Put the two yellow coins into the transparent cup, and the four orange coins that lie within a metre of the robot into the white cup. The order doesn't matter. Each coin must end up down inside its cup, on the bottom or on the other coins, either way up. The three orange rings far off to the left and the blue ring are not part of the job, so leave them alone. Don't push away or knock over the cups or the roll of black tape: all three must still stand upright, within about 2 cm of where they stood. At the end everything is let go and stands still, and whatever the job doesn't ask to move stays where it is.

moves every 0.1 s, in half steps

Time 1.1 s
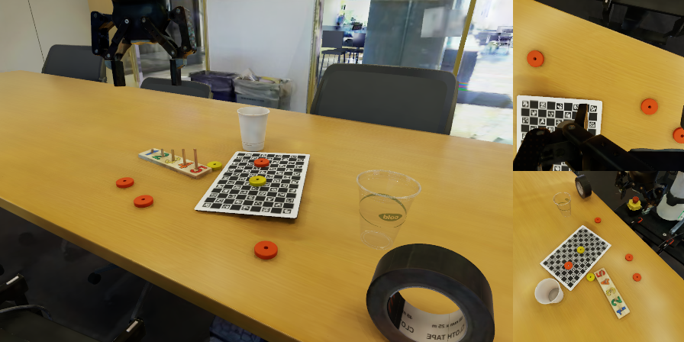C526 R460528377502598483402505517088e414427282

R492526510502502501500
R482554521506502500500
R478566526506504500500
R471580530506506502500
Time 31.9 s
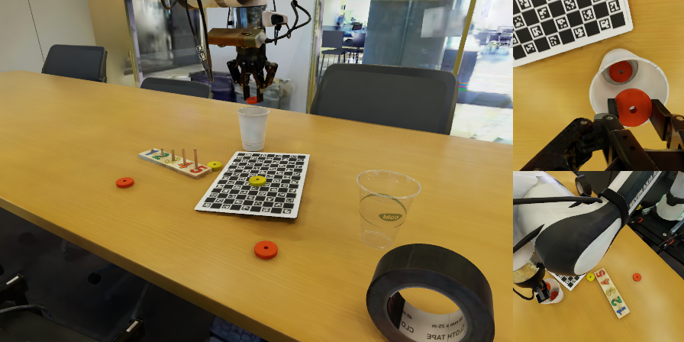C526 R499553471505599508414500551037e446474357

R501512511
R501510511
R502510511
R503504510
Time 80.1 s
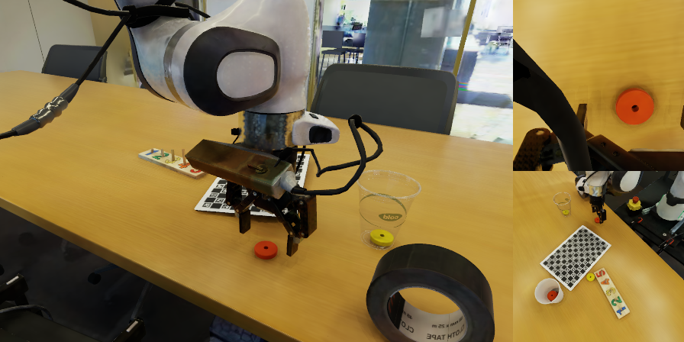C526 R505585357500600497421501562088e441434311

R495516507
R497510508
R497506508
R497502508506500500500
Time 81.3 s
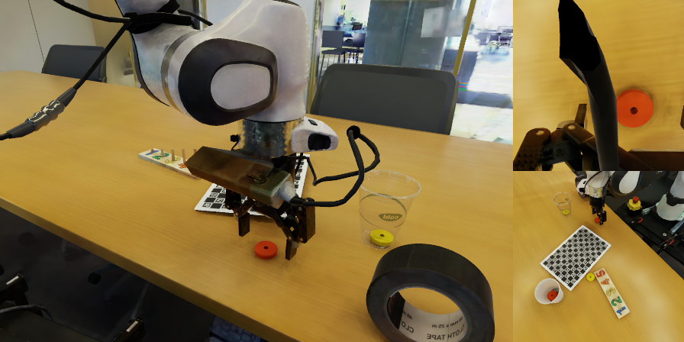C526 R505587357500600500421500561088e442435312

hold
hold
R500498500500500500460
R500498500500500500460
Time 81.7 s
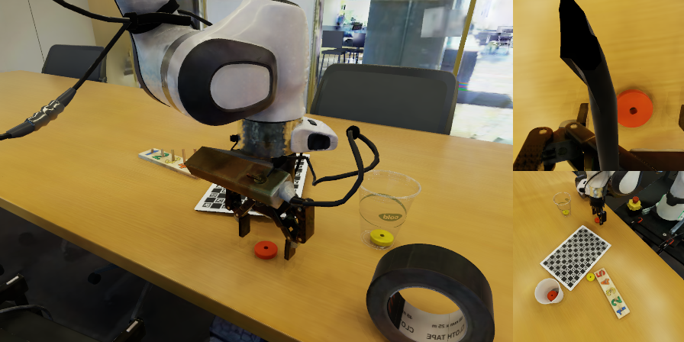C526 R505587357500600500421500561080e442435312

R500498500500500500460
R500498500500500500460
R500498500500500500460
R500498500500500500460
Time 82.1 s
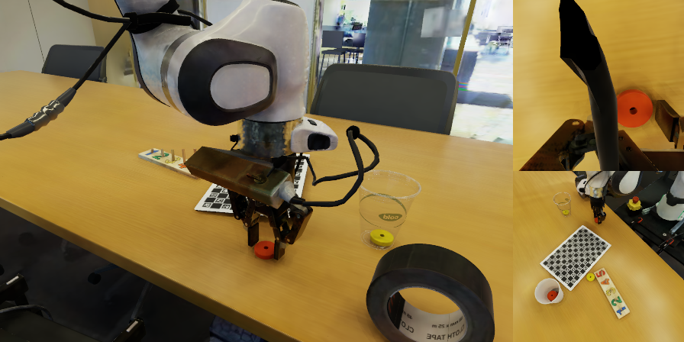C526 R505587357500600500421500561043e442435312

R500498500500500500460
R500498500500500500461
R500498500500500500463
R500498500500500500463
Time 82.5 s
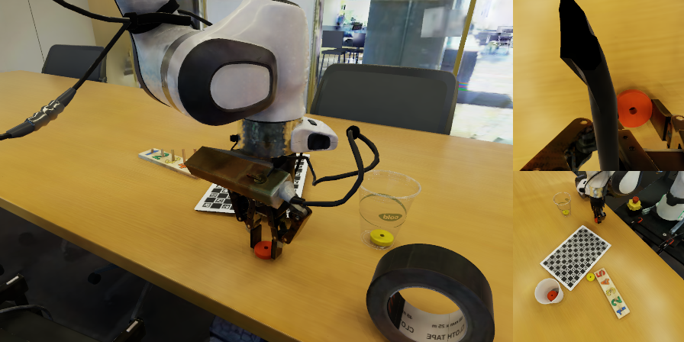C526 R505587357500600500421500561037e442435312

R500498500500500500463
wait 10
R500480500
R498462499
R498436499
R497416497
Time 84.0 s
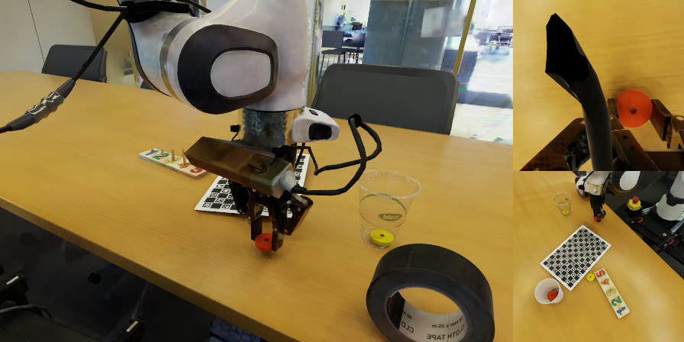C526 R505583358500600501421499561037e440434310

R498432493
R498454493
R497480490
R495498490494504500490
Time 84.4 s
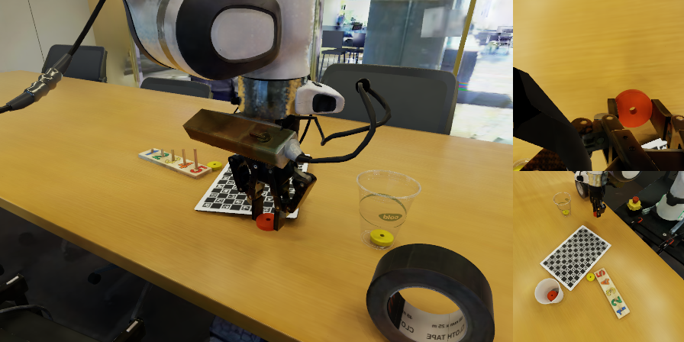C526 R505574359500600503420498560037e435431304

R495506490494504500490
R495506490494504500490
R498504493
R499502497
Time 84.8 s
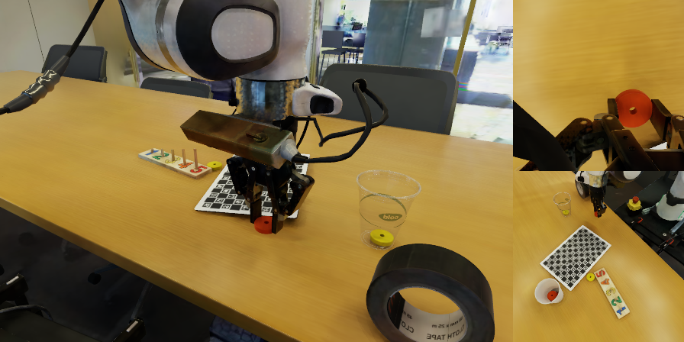C526 R505575357500600500421500561037e435431304

hold
hold
hold
hold
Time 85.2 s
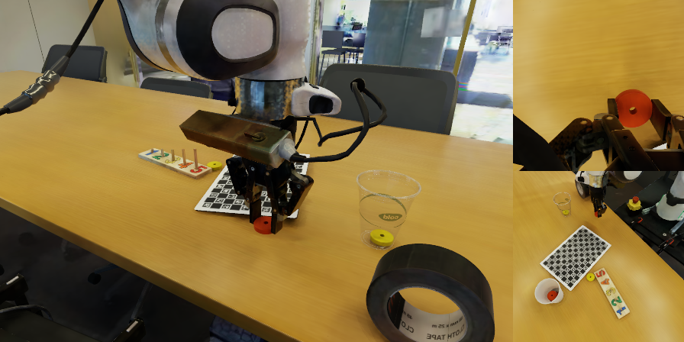C526 R505575358500600500421500562037e435431304

hold
R500494530
R499486559
R499482576503500499490
R500482591
R500484597
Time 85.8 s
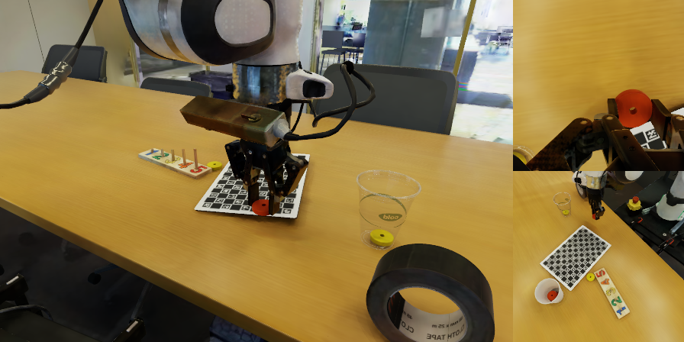C526 R504571367501600501421500561037e435431306

R501486602
R502494579
R502494581502500501490
R503494584
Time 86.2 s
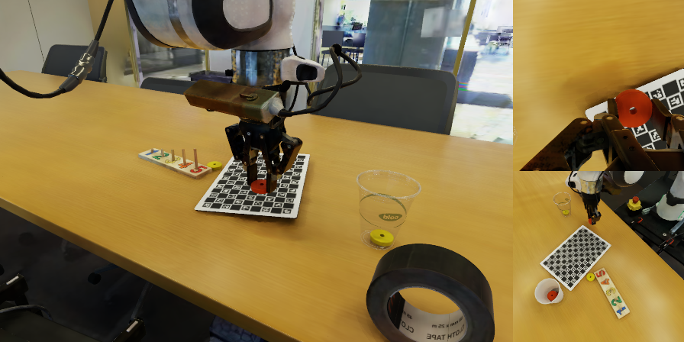C526 R503568378502600501421500561037e435432310

R501490596
R500494578
R498494584
R499494589504502501490
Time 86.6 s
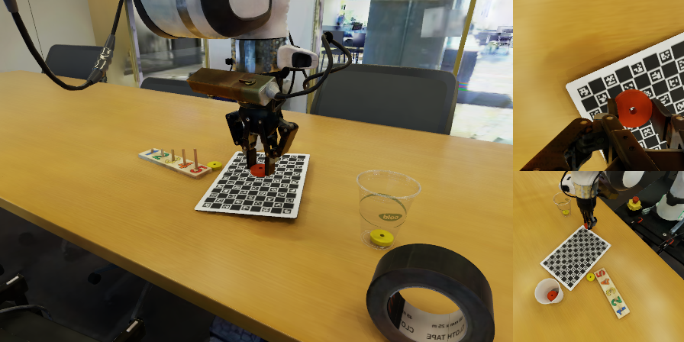C526 R503565389502600502421501561037e436433314

R500490599
R500496580
R498496584
R499494589
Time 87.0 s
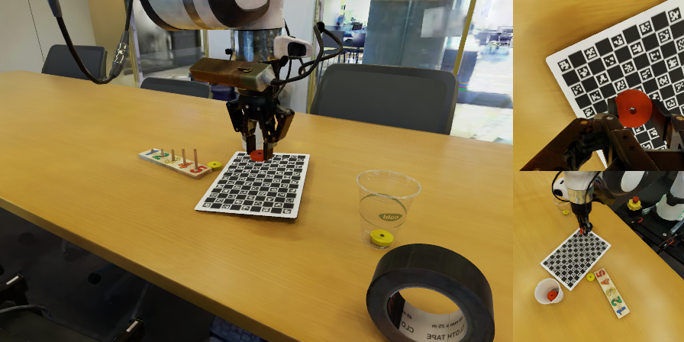C526 R503562400503600503421501562037e437435318

R499492601
R497496583503500503490
R497498588
R498498590
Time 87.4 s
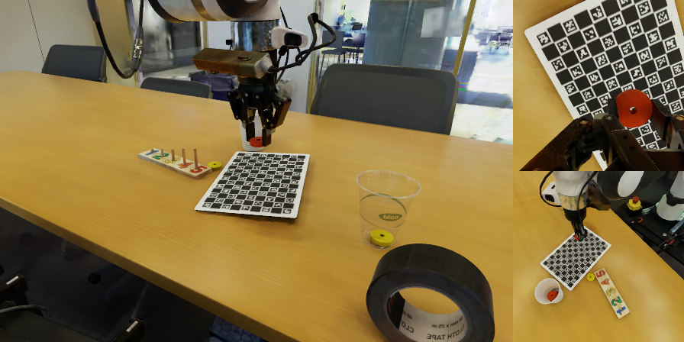C526 R502560411503600504421500561037e438438323

R496492602
R497496583
R496498590503500503490
R497498594
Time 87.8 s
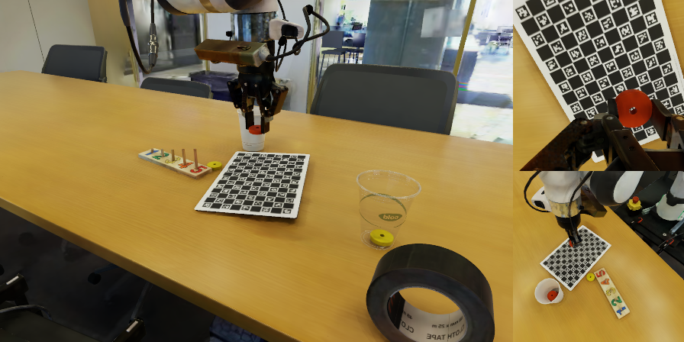C526 R502557422504600505421500561037e440441328

R498494605
R498500586
R496500590503500503490
R497500594
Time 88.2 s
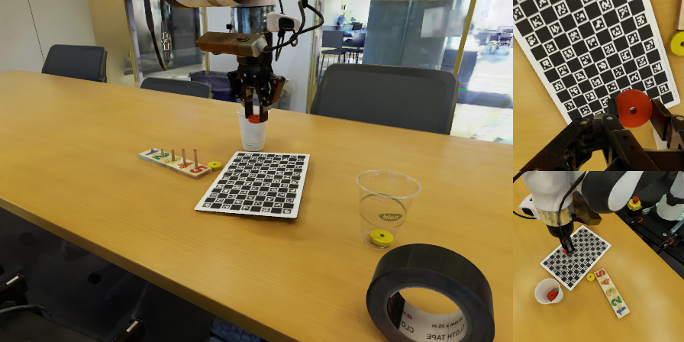C526 R501554431504600505421500562037e441444332

R498496605
R498500586
R498502590504500501490
R498504597
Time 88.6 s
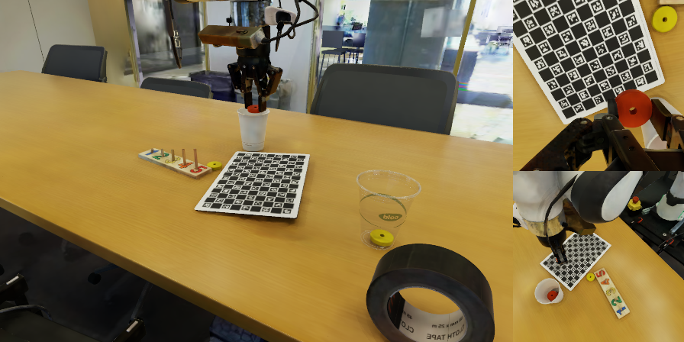C526 R501551444504600507421499562037e442449339

R497500607
R498504586
R500508591
R501512589
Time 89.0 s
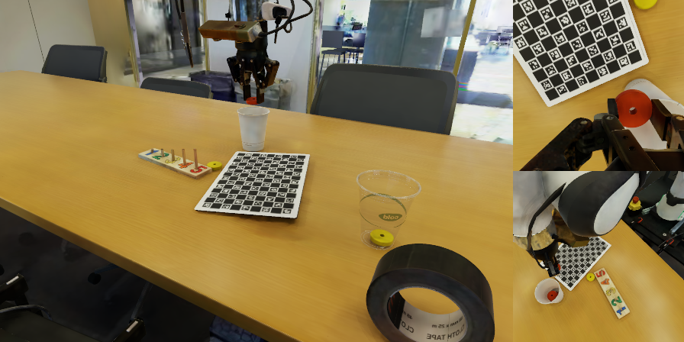C526 R500549454505600507421499562037e443456345

R502512592504498501490
R502514573
R501520566
R501522558
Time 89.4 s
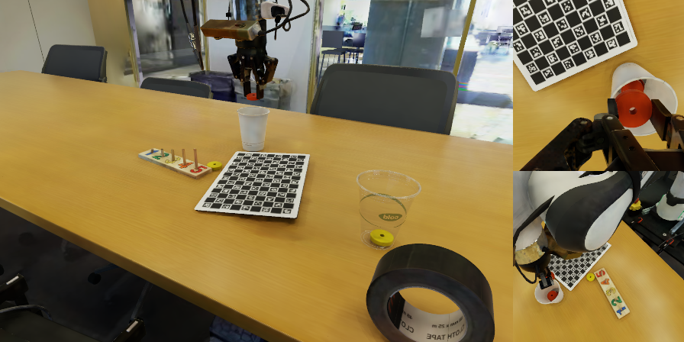C526 R500549462505600508421499561037e444462350

R502520556
R501520553
R500520544
R500524538
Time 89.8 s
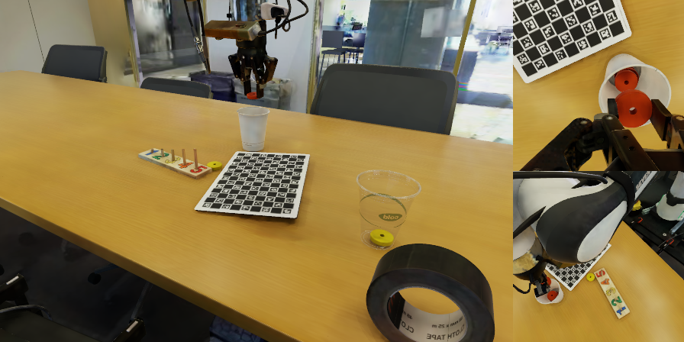C526 R500549467506600508421500561037e445468354

R499528534
R498530529
R498532529
R497530527
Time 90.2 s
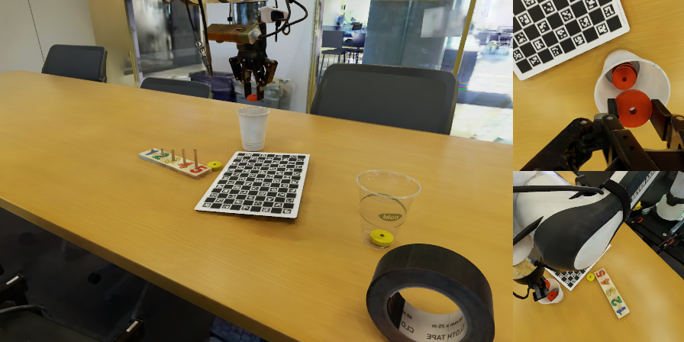C526 R500551470506600508421500561037e446471355

R496526524
R497522520
R497518516
R497516514
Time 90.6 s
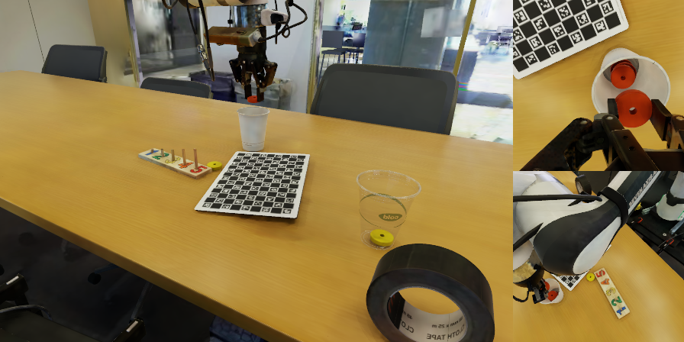C526 R500553471506600508421500561037e446474357

R495514513
R496514511
R496514511
R499512508
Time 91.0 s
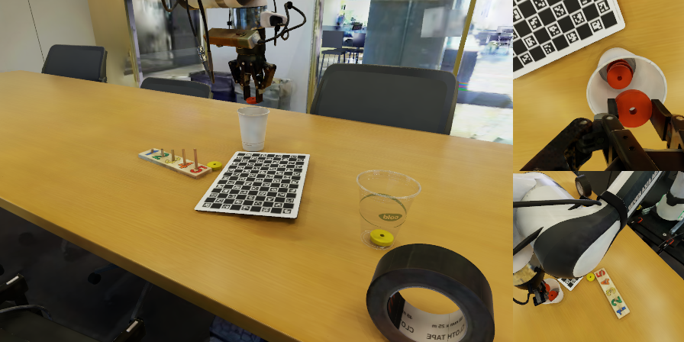C526 R499554472505600508421499561037e446475357

R502506505
hold
hold
R498496499
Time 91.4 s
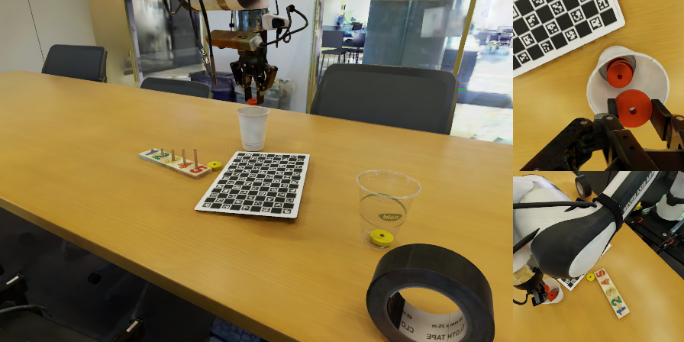C526 R500555473504600509421498561037e447477358

R496498499
R497500497
R497500497
hold
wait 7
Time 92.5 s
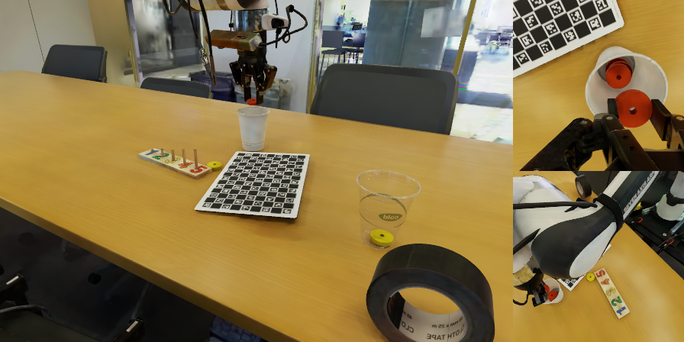C526 R500555473504600509421498561037e447477358

hold
R501496498
R501496498
R501520498
R503540499
R503548499
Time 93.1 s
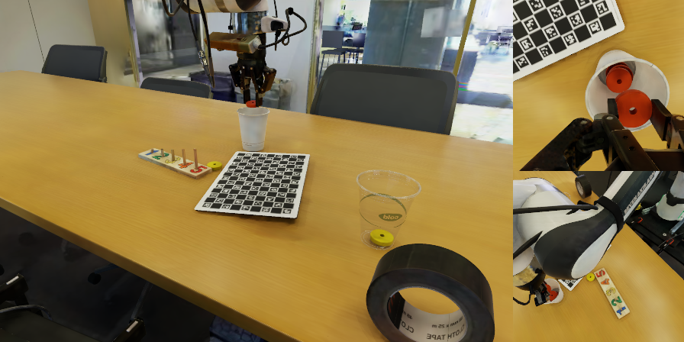C526 R499556472504600508421498561037e447476357

R503552503
R506548506
R507542509
R507538511
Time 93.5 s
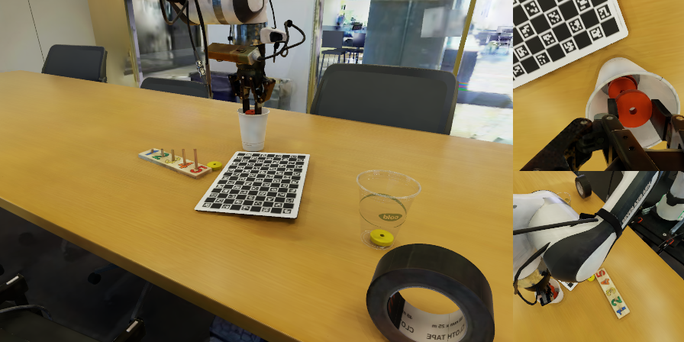C526 R499563471503600507421498561037e447476357

R508532513
R508530513
R510530514
R510530514
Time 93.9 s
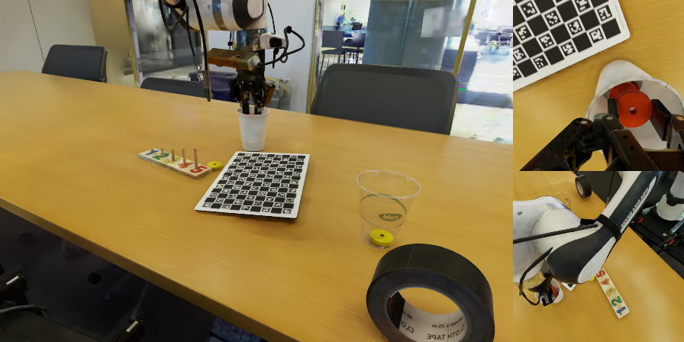C526 R498566471503600507421498561037e447477358

R510530514
R510524514
R510518514
R510514514
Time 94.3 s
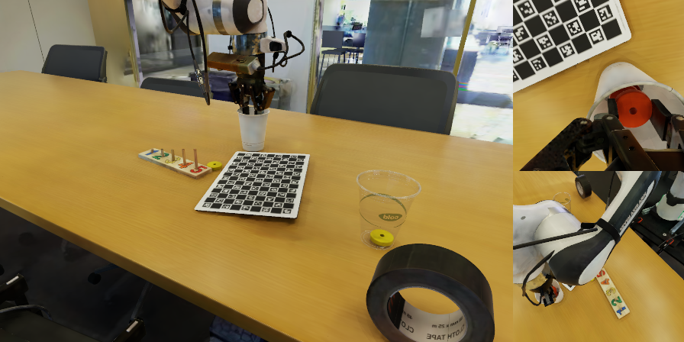C526 R498568471503600507421498561037e447478358

R510512514
R508512513
R507508511
R507504509
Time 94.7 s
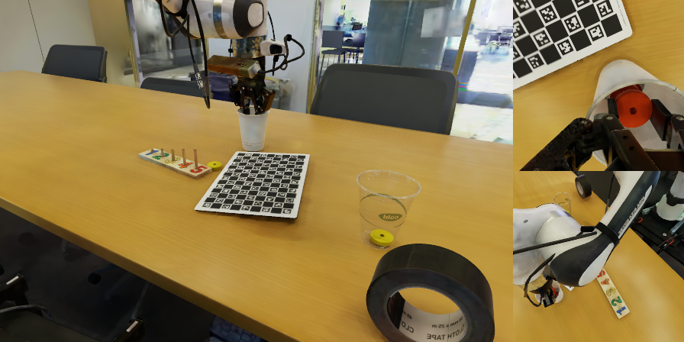C526 R499569471504600508421498561037e447479358

R506500508
R502498505
hold
hold
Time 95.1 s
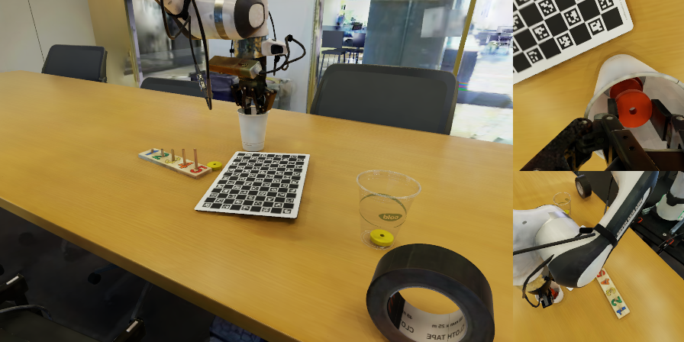C526 R500569473504599509421498561037e448480359

R497498497
R497500497
R497500497
R497500497
R497500497
R497500497
R497500497
hold
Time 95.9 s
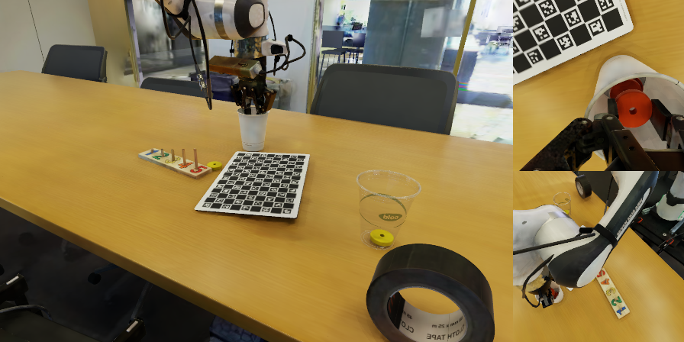C526 R500569473504600509421498561037e448480359

hold
hold
R498494499500500500514
R498492499500500500507
R498466499500500500507
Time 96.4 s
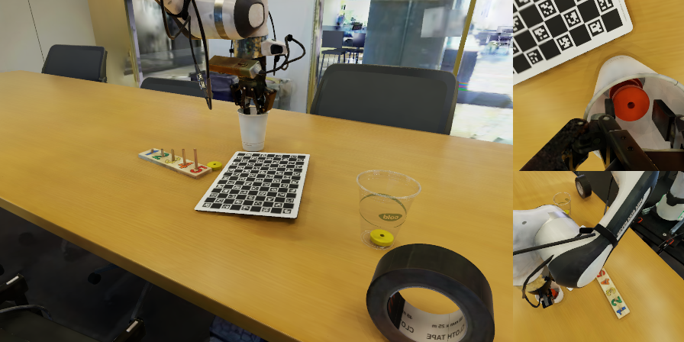C526 R500569473504600509421498561043e447480359

R499442497
R499410497
R499384496
R499408496
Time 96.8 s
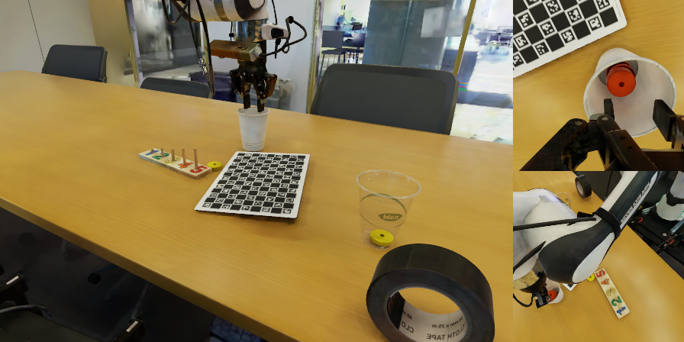C526 R500558473504600509421498561044e447478358

R498440493
R498476493
R500498494
R499504496
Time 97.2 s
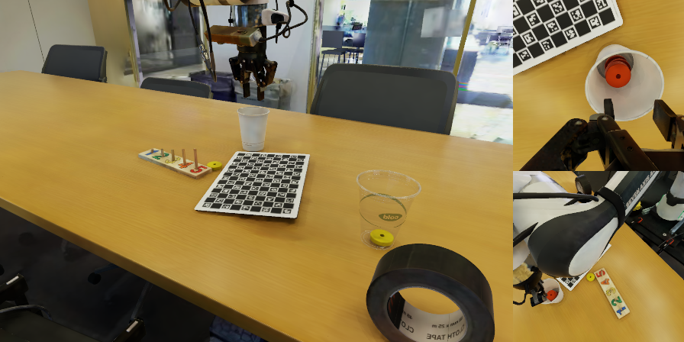C526 R500552473504600509421498561044e447476357

R499504496
R499504496
R501502496
hold
hold
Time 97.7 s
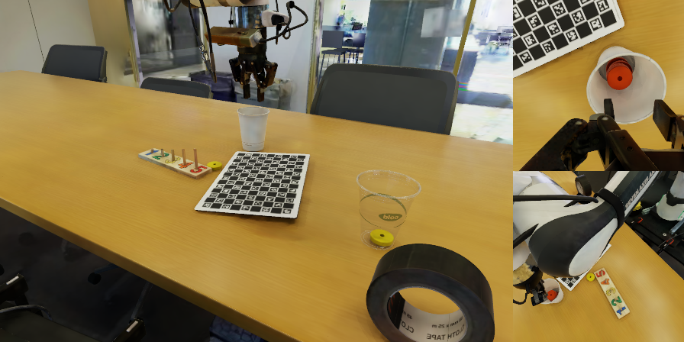C526 R500553472504600508421498561044e447476357

hold
hold
R495484496500502500519
R491470490499504502519
R481470476499506502516
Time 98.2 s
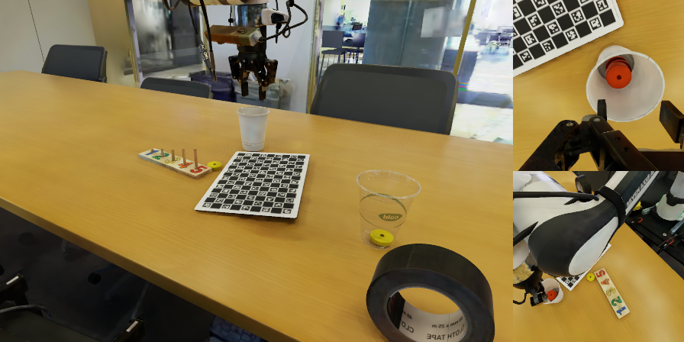C526 R499552472504600509421498561059e446475357

R473474463497508501507
R458496443495512502500
R448516431495516502500
R443528427495516502500
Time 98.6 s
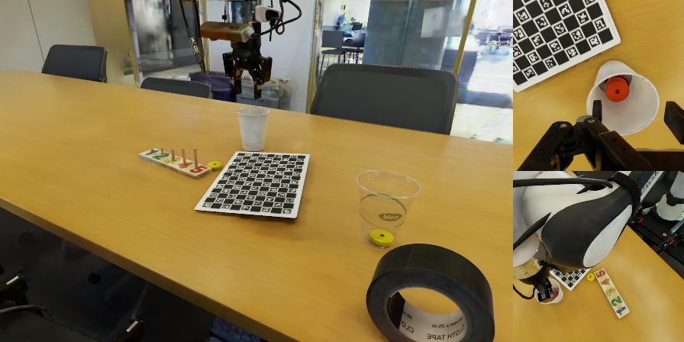C526 R495551467503600507423498563063e444467353

R440540422495518502500
R441544420497518503500
R441546418497518501500
R441548420497518501500
